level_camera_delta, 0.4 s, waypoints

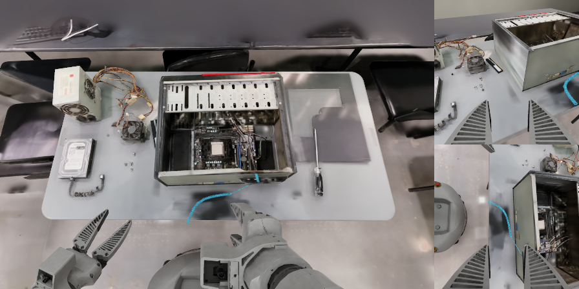R 39 515 0, -17 94 30, 2 -30 95, 58. L -285 659 6, 28 61 74, 93 0 -36, 66. Base. Camera 809, 0 94 33, 100 0 0

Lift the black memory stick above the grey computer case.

R500500500 L500500500500500500501 B520497502
